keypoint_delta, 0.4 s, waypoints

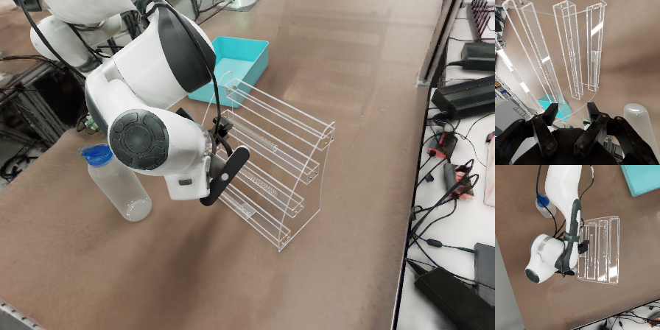R -140 509 489, 3 76 65, -68 49 -54, 63. Camera 734, -9 75 65, 99 12 0

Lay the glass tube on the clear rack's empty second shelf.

R497497502500499503496503495
